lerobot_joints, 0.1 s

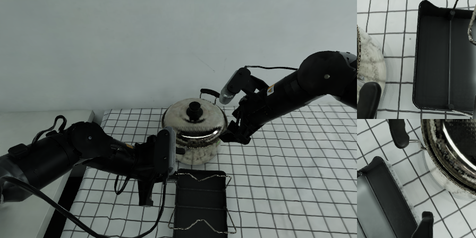R joints 29 85 -75 16 56 -36, 307 -77 254, 30 43 -85, 84 -53 3, 74. L joints -27 73 -48 -41 49 90, 209 66 192, 13 -61 -79, -98 3 -18, 3. Camera 9 37 595, 69 3 -73, 0 -100 -4
{"right_j1.pos": 29.0, "right_j2.pos": 85.0, "right_j3.pos": -75.2, "right_j4.pos": 16.4, "right_j5.pos": 56.3, "right_j6.pos": -36.3, "right_grip.pos": 74, "left_j1.pos": -26.8, "left_j2.pos": 72.6, "left_j3.pos": -47.6, "left_j4.pos": -40.9, "left_j5.pos": 48.5, "left_j6.pos": 89.8, "left_grip.pos": 3}

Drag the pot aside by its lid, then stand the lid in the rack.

{"right_j1.pos": 31.6, "right_j2.pos": 91.1, "right_j3.pos": -83.1, "right_j4.pos": 8.5, "right_j5.pos": 53.7, "right_j6.pos": -19.7, "right_grip.pos": 75, "left_j1.pos": -26.8, "left_j2.pos": 72.6, "left_j3.pos": -47.6, "left_j4.pos": -40.9, "left_j5.pos": 48.5, "left_j6.pos": 89.8, "left_grip.pos": 0}
